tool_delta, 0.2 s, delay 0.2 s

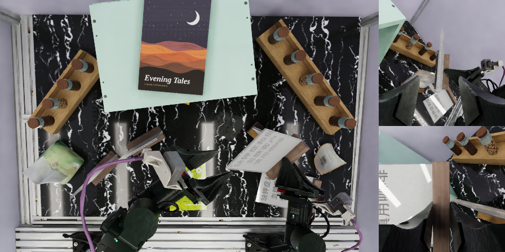R 263 731 -166, 13 20 97, 69 68 -23, 23. L 69 605 -138, 82 7 57, 47 -64 -60, 58. Camera 1006, 1 100 -10, 100 -1 0

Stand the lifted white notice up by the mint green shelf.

R506495501503503500477 L499501498500500500500
